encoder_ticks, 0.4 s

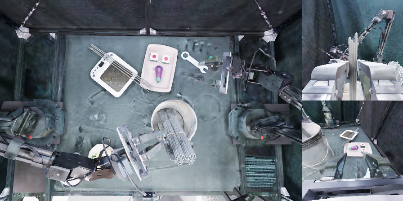R joints -71 -17 62 95 57 -132, 201 -205 164, 14 93 -34, 99 -14 1, 52. L joints -22 1 20 110 51 -112, -35 -46 350, 42 -91 4, -90 -42 -12, 10. Camera 3 -2 882, 12 -2 -99, 1 -100 2
1242,1850,2754,3128,2692,551,52,1801,2057,2275,3304,2626,774,10

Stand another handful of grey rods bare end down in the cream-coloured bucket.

1242,1850,2754,3128,2692,551,52,1792,2081,2301,3326,2652,744,4
